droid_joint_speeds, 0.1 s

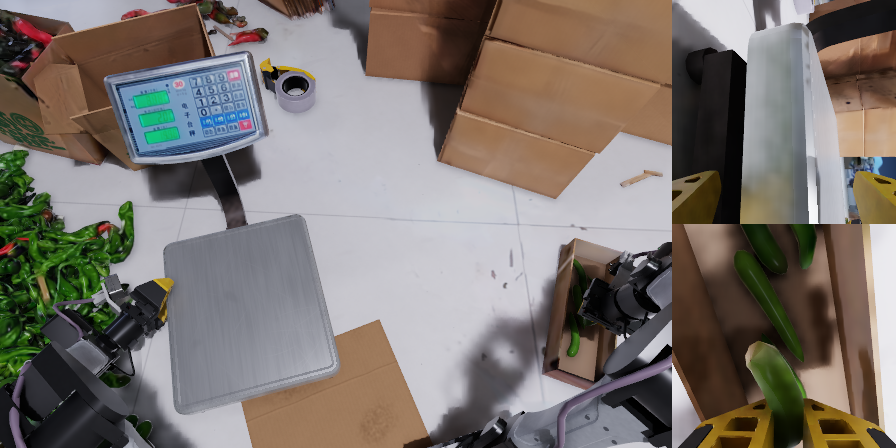R joints -63 110 62 -35 0 -13, 158 -495 83, 6 -10 -99, -77 -64 2, 11. L joints 34 141 77 -2 76 -12, 448 295 82, 62 -75 -23, -2 -31 95, 68. Camera 97 23 896, 44 -11 -89, -28 -96 -2

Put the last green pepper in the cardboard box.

[0.01, 0.28, -0.17, 0.54, -0.01, 0.00, 0.92, 0.00, 0.00, 0.00, 0.00, 0.00, 0.00, 0.28]
